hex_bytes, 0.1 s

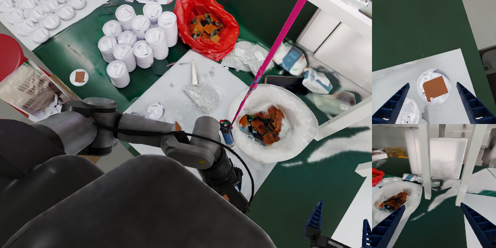R 371 648 -32, 39 28 88, 92 -2 -40, 101. L 129 842 10, 34 82 -46, -80 0 -60, 84. Camera 879, 0 96 29, 100 0 0

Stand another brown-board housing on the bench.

8008008008008008000007DC80682B8008008002A8
